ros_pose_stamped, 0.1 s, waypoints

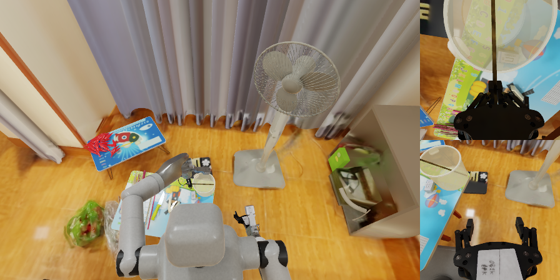R 264 -227 186, 81 13 -57, 16 -99 1, 70. L 473 67 119, 1 -6 -100, -97 -23 0, 5. Camera -103 -13 1482, 55 -4 -84, -5 -100 1
right_pose: {position: {x: 0.2642, y: -0.2273, z: 0.1861}, orientation: {x: -0.882, y: -0.071, z: -0.464, w: 0.034}}
right_gripper: {position: 0.0698}
left_pose: {position: {x: 0.4732, y: 0.0668, z: 0.1193}, orientation: {x: 0.784, y: -0.620, z: 0.022, w: 0.019}}
left_gripper: {position: 0.0047}

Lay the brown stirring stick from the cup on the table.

left_pose: {position: {x: 0.4708, y: 0.0733, z: 0.1252}, orientation: {x: 0.784, y: -0.620, z: 0.021, w: 0.019}}
left_gripper: {position: 0.0000}
